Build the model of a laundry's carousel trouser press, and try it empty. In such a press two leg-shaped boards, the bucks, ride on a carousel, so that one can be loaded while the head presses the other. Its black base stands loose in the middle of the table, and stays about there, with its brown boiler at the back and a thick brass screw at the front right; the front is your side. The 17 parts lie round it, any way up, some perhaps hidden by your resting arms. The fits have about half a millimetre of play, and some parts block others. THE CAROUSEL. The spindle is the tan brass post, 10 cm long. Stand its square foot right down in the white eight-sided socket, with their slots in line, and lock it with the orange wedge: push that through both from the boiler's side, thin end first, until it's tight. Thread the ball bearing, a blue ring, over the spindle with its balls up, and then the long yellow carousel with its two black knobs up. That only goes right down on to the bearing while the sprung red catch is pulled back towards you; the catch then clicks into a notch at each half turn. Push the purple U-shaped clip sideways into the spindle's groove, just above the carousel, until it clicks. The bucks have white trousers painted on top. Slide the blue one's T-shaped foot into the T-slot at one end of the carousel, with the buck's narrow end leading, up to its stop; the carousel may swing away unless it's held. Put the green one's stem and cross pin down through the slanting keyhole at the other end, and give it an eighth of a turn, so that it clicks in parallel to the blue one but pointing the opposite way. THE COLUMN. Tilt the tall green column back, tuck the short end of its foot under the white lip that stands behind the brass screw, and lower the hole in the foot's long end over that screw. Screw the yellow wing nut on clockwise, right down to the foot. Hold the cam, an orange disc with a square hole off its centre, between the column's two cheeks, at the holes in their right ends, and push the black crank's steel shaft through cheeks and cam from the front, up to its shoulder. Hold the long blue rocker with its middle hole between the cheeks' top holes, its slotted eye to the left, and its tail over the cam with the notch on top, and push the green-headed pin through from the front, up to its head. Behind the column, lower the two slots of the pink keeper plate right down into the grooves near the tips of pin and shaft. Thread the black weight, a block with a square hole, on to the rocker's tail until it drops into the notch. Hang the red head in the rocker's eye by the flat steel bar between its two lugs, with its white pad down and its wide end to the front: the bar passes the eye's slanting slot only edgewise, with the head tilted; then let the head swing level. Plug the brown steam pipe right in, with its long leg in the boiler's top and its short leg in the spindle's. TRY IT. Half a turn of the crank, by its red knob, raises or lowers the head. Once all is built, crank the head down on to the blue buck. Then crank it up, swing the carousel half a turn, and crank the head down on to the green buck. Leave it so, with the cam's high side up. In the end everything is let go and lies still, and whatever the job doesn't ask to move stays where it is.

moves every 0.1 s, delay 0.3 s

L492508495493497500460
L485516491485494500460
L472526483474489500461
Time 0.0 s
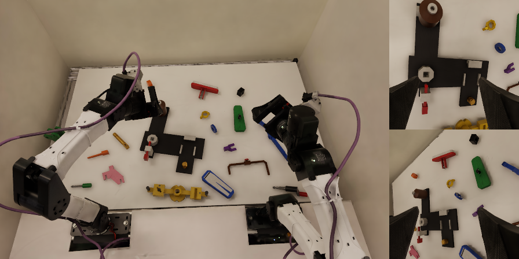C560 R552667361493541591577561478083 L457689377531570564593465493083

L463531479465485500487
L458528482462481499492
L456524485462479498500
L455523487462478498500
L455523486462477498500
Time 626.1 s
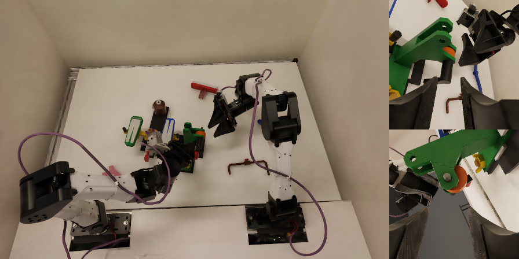C560 R509703366413534465539592491055 L492696348528520594564424497032

R504502510507501500500 L506511489496506502500
R503503508505501500500 L504505494498504501500
R501502505504500500500 L503502496
R499501503 L502500498
hold
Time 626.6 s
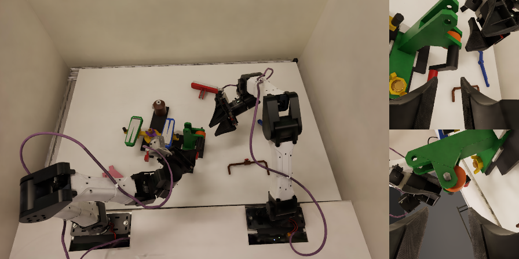C560 R511703368413535467539592495055 L493701343534525591567426495032

L500498501
L500497501
L500497501
L500497501
L500498501
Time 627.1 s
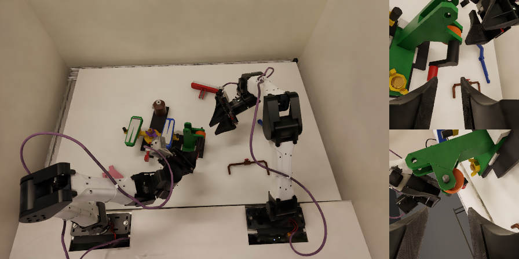C560 R511704369412536468539592498055 L494702342535526590568427495032

L500498501
L500498501
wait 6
R511507501507500496474
R521515502515500492474
R541524504528500484481
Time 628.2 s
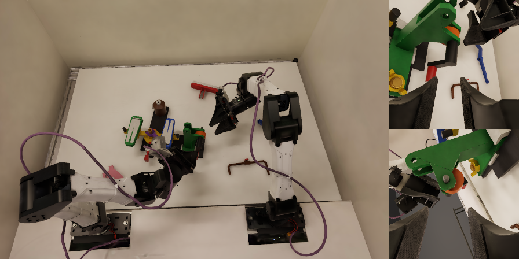C560 R511704369412536468539592498055 L494701342535525590567426494032

R558527506539501479500
R571520506546503477500
R576516506548503476500
R577515504547503476500
R577516504545503476500
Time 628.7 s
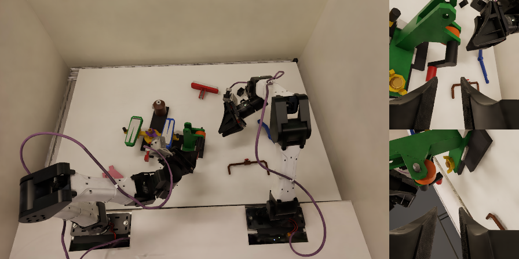C560 R524711368419556481553583518029 L494701342535525590567426494032

R576516504545502476500
R576514504545502476500
R575512503544502475500
R574510501543503475500
R570510500539505476500
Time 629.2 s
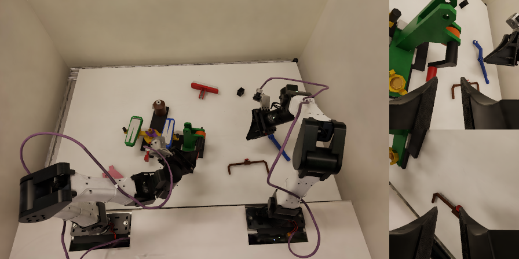C560 R553715365436574521573550547029 L494701342535525590567426495032

R567509499535506477500
R556511500527507481500
R546512501521507484500
R525514501514503490500
R510515501509500494500
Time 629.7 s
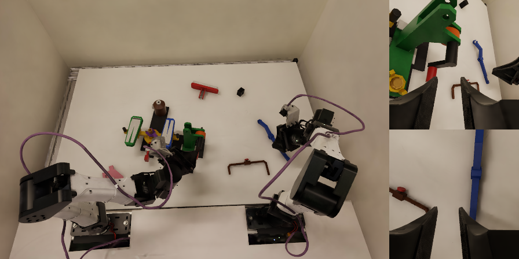C560 R578719361459571557587511549029 L494701342535525590567426495032

R502508503507498497500
R501503504506499498500
R501501504505499499500
R500501502504499499500
R499502501503499500500
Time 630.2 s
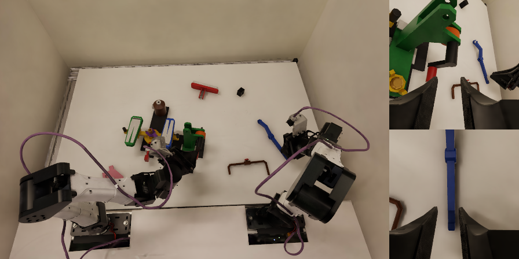C560 R584724360466569564589501546029 L494701342535525590567426495032

R499502501503499500500
hold
hold
hold
hold
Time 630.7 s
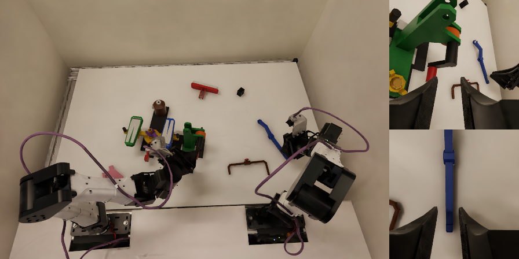C560 R584725360466568565589499547029 L494701342535525590567426495032

hold
hold
hold
R501502506501501499500
R502503514503502497500
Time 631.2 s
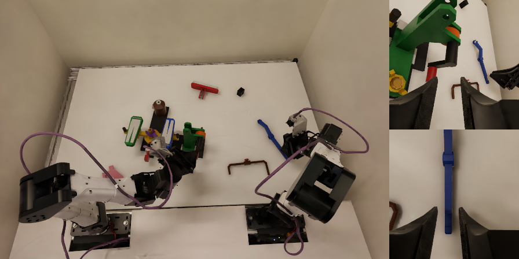C560 R584724361466567566588498547029 L494701342535525590567426495032

R499508520504502497500
R496512522503503498500
R495514520501503498500
R500509515500504498500
R502507512499504498500
R501508508498504499500
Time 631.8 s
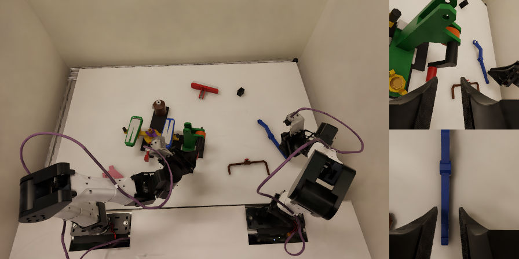C560 R582727365466565568588495548029 L494701342535525590567426495032

R497511506497502500500
R495512504497502500500
R497510503497502500500
R497509502496502500500
R497509502496502500500
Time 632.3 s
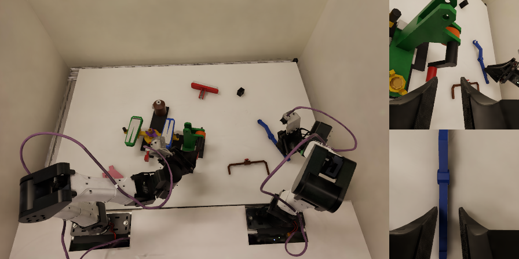C560 R581729368467565569588494548029 L494701342535525590567426495032

R497508502496502500500
R498506502497502500500
R500505501497502500500
R501504501497502500500
R500505501497502500500
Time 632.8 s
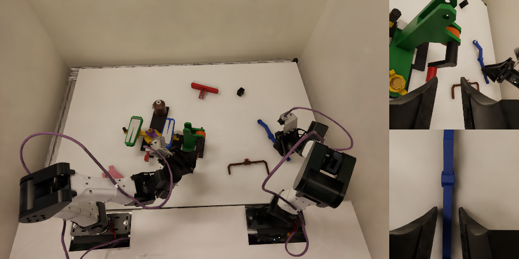C560 R580731368466565567587496549029 L494701342535525590567426495032

R500504501497502499500
R501502501498502499500
R502500502
R502500501
R502500501
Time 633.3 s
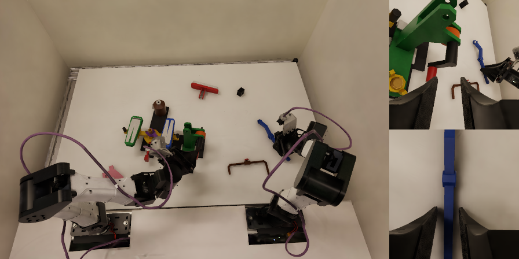C560 R579733368466567566588497548029 L494701342535525590567426495032

R502500501
R502500501
R502500501500500499471
R502500501500500499471
R501500501500500499482
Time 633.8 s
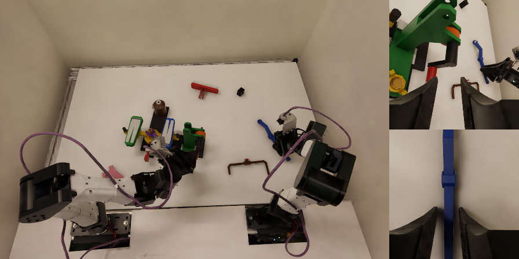C560 R579733368466567566588498547029 L494701342535525590567426495032

R501500500500500500489
R501500500500500500489
R501500500500500500489
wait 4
L489505503496497505500
L478509507492494511500
L457512511485489517500
L440512517480483520500
